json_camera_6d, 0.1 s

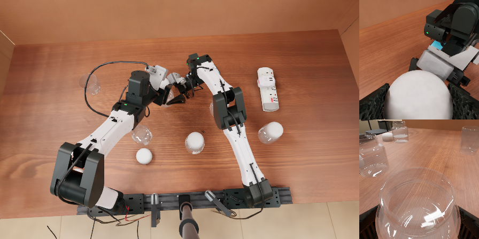R -59 -102 975, -88 45 13, -39 -86 31, 76. L -67 -135 874, 40 -47 79, 87 45 -17, 61. Camera 930, -1 -33 -94
{"right": {"position": [-0.059, -0.102, 0.975], "rotation": [-0.256, -0.224, -0.941, -0.394, -0.864, 0.313], "gripper": 0.076}, "left": {"position": [-0.067, -0.135, 0.874], "rotation": [0.277, -0.757, -0.591, 0.874, 0.454, -0.172], "gripper": 0.061}}

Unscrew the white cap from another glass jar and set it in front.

{"right": {"position": [-0.059, -0.102, 0.975], "rotation": [-0.256, -0.224, -0.941, -0.394, -0.864, 0.313], "gripper": 0.062}, "left": {"position": [-0.079, -0.123, 0.882], "rotation": [0.287, -0.782, -0.554, 0.878, 0.446, -0.175], "gripper": 0.048}}
